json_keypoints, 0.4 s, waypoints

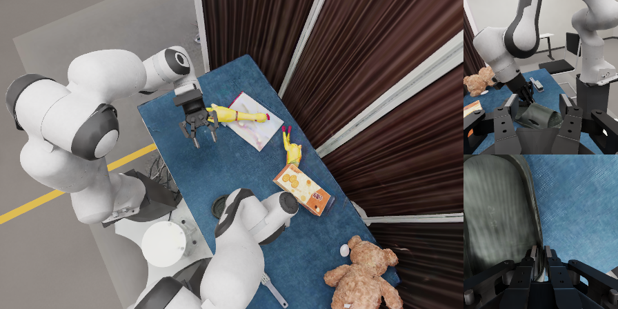R 389 -93 46, -33 0 -95, -58 -79 20, 9. L 372 220 268, -15 -97 -19, -97 18 -16, 52. Camera 308 -60 1162, 13 21 -97, 88 -47 1
{"right": {"points": [428.3, -92.1, 159.4, 397.8, -81.1, 42.9, 380.9, -103.9, 48.8]}, "left": {"points": [389.4, 336.1, 290.9, 336.7, 226.1, 262.0, 406.9, 213.3, 273.2]}}

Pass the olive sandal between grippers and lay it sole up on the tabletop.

{"right": {"points": [448.5, -74.1, 247.3, 394.2, -70.0, 139.9, 382.1, -84.2, 147.4]}, "left": {"points": [389.3, 336.1, 290.8, 336.5, 226.2, 261.8, 406.9, 213.3, 273.0]}}
